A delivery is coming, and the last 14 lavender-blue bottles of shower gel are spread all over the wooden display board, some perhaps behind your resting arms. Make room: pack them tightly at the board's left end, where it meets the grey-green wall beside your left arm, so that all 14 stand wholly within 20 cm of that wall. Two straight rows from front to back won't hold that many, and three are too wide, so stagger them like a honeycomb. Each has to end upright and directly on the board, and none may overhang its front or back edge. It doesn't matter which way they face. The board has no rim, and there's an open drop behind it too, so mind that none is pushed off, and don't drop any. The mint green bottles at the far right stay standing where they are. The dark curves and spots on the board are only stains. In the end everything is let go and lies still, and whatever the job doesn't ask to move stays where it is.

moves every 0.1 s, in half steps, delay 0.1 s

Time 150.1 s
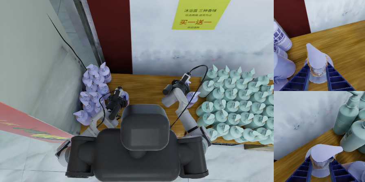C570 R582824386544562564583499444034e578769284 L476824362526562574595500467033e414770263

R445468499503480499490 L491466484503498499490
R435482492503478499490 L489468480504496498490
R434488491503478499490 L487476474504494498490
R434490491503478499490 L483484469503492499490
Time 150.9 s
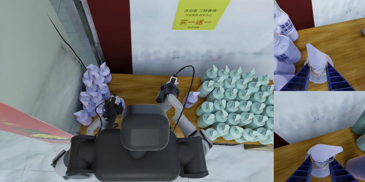C570 R558821381524563574595499470034e579770278 L469821349520563575597501474033e411768249

R431490491503478502490 L484484470504494498490e506490449
R434490491504478501490 L483486471504492498490e509488448
R429490490504478501490 L483486471504492498490
R429490490503476502490 L480486472504494498490
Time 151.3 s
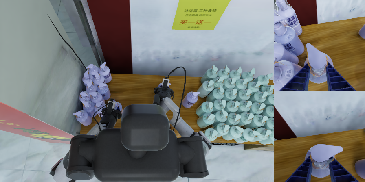C570 R542821378510563577599499488034e577771276 L464821340515563576598501480033e412765238

R430488493503476502490 L480486472504494498490
R431488491504478501490 L478486472503494499490
R430486493504478501490 L479486474504494498490
R424484494503476502490 L477484477504494498490
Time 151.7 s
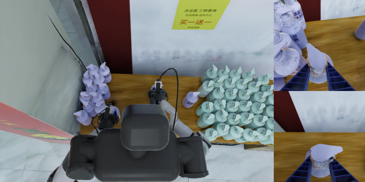C570 R531821375499563578600499502034e577771276 L460821334512563576599501484033e412761230

R426486495503476502490 L475486476504494498490
R427486493503476502490 L472486478504494498490e507474459
R426486490503476502490 L472488478503494499490
R426486490503478502490e485504507 L469488481503492499490
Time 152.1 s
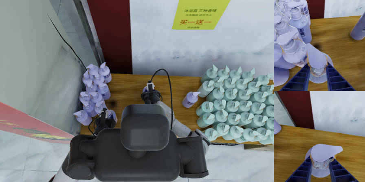C570 R517821372486563576598499519034e576771278 L454821327509563577599500488033e412756222

R425488492503478502490e483502510 L469486486504492498490
R428490492503476502490 L464488489506494499490
R431488491503476502490 L461490490504494501490
R428488492503478502490 L460494494502494501490
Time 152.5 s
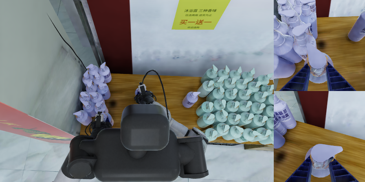C570 R501821368472563572593500537034e573771281 L445820322504563578600500494033e413750216

R428490492503478502490 L460494499503494499490
R453490497503486502490 L477492506
R462492498503488502490 L481496506502498501490
R458494498503486502490 L479494510503496499490
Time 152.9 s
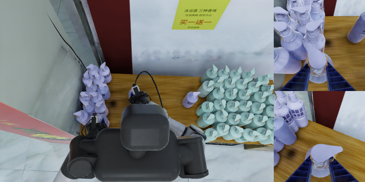C570 R493821366464563569589500546034e571771284 L440821321502563578600500497033e412747214

R453492494503486502490 L475494512
R467490499503492502490 L484494509
R473492501503492502490 L489494509
R473492501503492502490 L490492510503498499490
